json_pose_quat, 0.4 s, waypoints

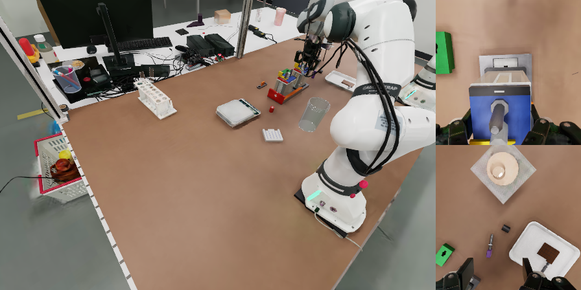R 534 -347 311, 0 0 -100, -77 -64 0, 66. L 504 -25 105, 0 -1 -100, -100 -5 0, 67. Camera 4 1103 672, 47 -47 -75, -64 -76 8
{"right": {"position": [0.534, -0.347, 0.311], "rotation": [0.001, 0.907, -0.422, 0.000], "gripper": 0.066}, "left": {"position": [0.504, -0.025, 0.105], "rotation": [0.002, 0.726, -0.688, 0.004], "gripper": 0.067}}

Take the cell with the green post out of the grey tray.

{"right": {"rotation": [0.001, 0.907, -0.421, 0.000], "gripper": 0.067}, "left": {"position": [0.505, -0.050, 0.106], "rotation": [0.001, 0.726, -0.687, 0.003], "gripper": 0.027}}
